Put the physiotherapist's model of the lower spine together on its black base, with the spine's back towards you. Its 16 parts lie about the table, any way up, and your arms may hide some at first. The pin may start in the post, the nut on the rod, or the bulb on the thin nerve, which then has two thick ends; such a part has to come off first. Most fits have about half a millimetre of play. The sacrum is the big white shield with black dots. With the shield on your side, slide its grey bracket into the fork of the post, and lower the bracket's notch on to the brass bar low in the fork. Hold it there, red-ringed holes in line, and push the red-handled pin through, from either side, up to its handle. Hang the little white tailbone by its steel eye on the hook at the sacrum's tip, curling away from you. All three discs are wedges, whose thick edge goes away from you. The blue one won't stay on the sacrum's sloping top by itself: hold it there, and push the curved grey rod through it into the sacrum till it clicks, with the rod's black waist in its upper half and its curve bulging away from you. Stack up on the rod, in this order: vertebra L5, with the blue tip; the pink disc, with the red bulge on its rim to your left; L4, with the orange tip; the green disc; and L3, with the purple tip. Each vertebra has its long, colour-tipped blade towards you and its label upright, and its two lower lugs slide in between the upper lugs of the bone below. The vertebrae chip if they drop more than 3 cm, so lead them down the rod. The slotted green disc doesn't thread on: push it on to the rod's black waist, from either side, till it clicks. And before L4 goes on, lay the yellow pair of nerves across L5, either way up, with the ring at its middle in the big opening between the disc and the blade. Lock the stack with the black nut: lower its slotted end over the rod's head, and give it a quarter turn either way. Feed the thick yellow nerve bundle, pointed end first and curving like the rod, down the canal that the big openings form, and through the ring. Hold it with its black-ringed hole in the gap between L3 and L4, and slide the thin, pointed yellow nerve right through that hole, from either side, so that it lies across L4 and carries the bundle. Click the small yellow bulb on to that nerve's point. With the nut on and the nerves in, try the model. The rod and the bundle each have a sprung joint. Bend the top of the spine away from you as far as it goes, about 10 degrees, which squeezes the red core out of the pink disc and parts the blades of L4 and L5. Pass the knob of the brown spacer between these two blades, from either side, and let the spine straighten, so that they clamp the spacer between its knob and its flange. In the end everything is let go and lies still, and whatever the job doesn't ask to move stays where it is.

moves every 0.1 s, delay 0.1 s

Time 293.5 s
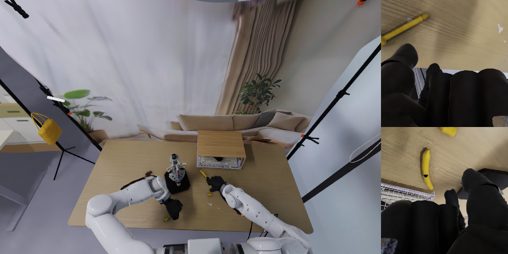C548 R537783371442581492509496400022e624736284 L483792335492599509585512449029e406701306

R488476506500499503500 L517492505501494498500
R488477505500499503500 L516495507502494499500
R484472505499498504500 L522495512502490499500
R480465507500498505500 L526493514502489498500
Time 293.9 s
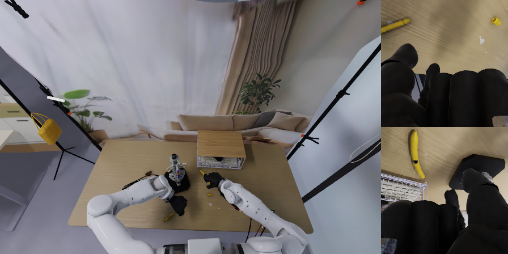C548 R531773372439578488511494401022e622737288 L491789340492599511591512461029e407702306

R488476506501499503500 L517496508501493498500
R488476505501499503500 L517498509501493498500
R485472504499499504500 L521498514502490498500
R481465506500498505500 L525497517503489498500
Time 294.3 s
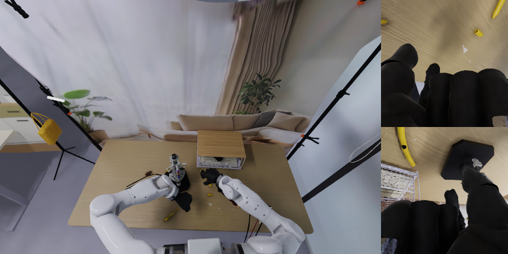C548 R526763373435575487513493401022e620737292 L499788345493599513596510473029e409705308

R488476505500499503500 L516499511501493499500
R488476505500499503500 L517501512501493499500
R484472505499498504500 L520502519502490499500
R481466507500498505500 L525501521503489498500
